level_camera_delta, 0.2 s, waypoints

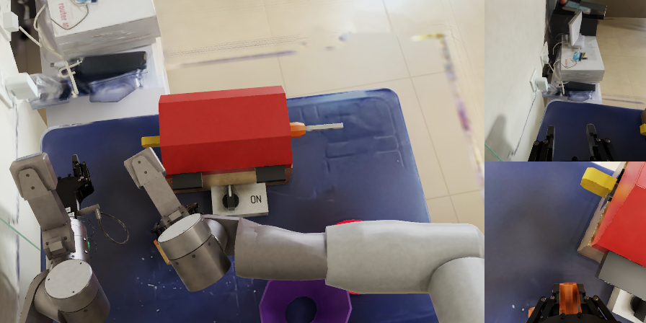R -121 946 261, -24 88 42, 86 -1 52, 22. L -293 843 316, -28 43 86, 95 0 31, 41. Camera 988, 0 93 36, 100 0 0

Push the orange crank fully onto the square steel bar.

R533487493499487498485 L500500500500500500501
